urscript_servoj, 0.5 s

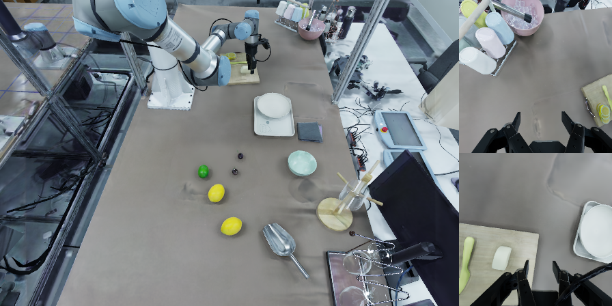R joints 26 -14 54 -96 101 53, 474 130 99, 6 -16 -99, 28 -95 17, 55. L joints -87 -91 -92 -100 -143 1, 522 754 227, 8 -13 -99, -22 -97 11, 88. Camera 420 -1130 1005, -4 57 -82, 100 6 0
servoj([0.4568, -0.2522, 0.9425, -1.6766, 1.7695, 0.9165]) # right
rq_move(94) # right
servoj([-1.5200, -1.5866, -1.6043, -1.7493, -2.4914, 0.0178]) # left
rq_move(0) # left

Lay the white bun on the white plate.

servoj([0.4448, -0.1471, 0.7701, -1.4665, 1.8749, 1.2698]) # right
rq_move(91) # right
